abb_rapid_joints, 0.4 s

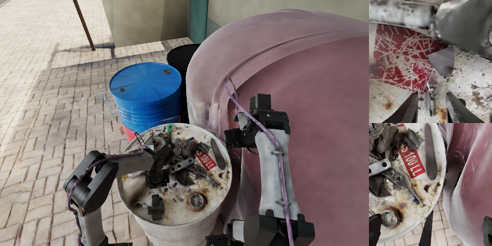R joints -13 74 89 -79 -7 -12, 272 -289 298, 44 3 -90, 2 -100 -2, 90. L joints -39 109 65 -44 -1 -46, 258 43 21, 3 0 -100, 12 -99 1, 26. Camera -128 -63 834, 70 -4 -72, -7 -100 -2
T_ROB_R: MoveAbsJ [-12.6,74.4,89.4,-79.4,-7.0,-11.7], vmax, fine, tool0;
T_ROB_R: g_MoveTo 89.6;
T_ROB_L: MoveAbsJ [-39.4,109.0,65.1,-44.5,-1.0,-46.0], vmax, fine, tool0;
T_ROB_L: g_MoveTo 25.7;

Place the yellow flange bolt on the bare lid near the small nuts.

T_ROB_L: MoveAbsJ [-38.2,104.8,77.0,-63.5,-1.7,-42.9], vmax, fine, tool0;
T_ROB_L: g_MoveTo 25.2;
